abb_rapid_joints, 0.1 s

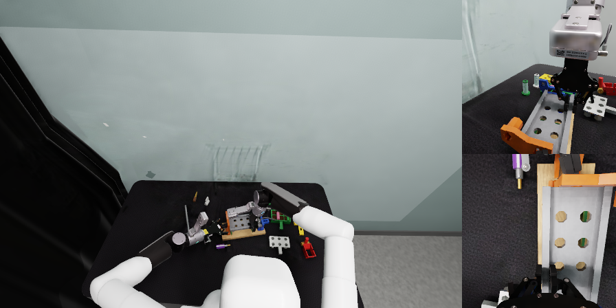R joints 95 14 -116 -64 38 26 59, 487 -37 103, -4 16 -99, 97 23 0, 9. L joints -42 56 78 -88 -58 -15 -17, 481 94 103, 53 -80 -27, -83 -55 0, 0. Camera -79 65 1197, 70 2 -71, 5 -100 3
T_ROB_R: MoveAbsJ [94.9,13.9,-116.2,-63.9,38.3,26.4,59.5], vmax, fine, tool0;
T_ROB_R: g_MoveTo 9.2;
T_ROB_L: MoveAbsJ [-41.5,56.1,77.9,-87.5,-57.6,-15.4,-17.4], vmax, fine, tool0;
T_ROB_L: g_MoveTo 0.0;

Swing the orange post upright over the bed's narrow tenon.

T_ROB_R: g_MoveTo 0.0;
T_ROB_L: MoveAbsJ [-41.6,56.1,77.8,-87.5,-57.5,-15.3,-17.4], vmax, fine, tool0;
